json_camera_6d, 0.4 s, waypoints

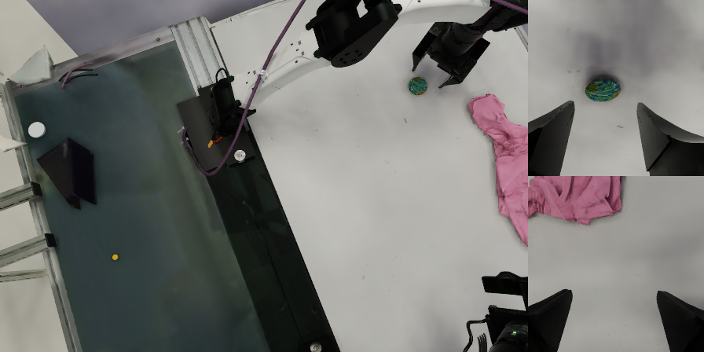R 398 206 570, 74 -23 63, 27 96 3, 88. L 382 -237 830, 12 9 99, 79 59 -15, 66. Camera 814, 0 -21 -98
{"right": {"position": [0.398, 0.206, 0.570], "rotation": [0.619, -0.144, -0.772, 0.265, 0.964, 0.034], "gripper": 0.088}, "left": {"position": [0.382, -0.237, 0.830], "rotation": [0.599, -0.801, -0.004, 0.791, 0.593, -0.149], "gripper": 0.066}}

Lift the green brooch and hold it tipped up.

{"right": {"position": [0.398, 0.206, 0.570], "rotation": [0.619, -0.143, -0.772, 0.265, 0.964, 0.034], "gripper": 0.088}, "left": {"position": [0.376, -0.239, 0.829], "rotation": [0.597, -0.802, 0.018, 0.799, 0.592, -0.110], "gripper": 0.066}}
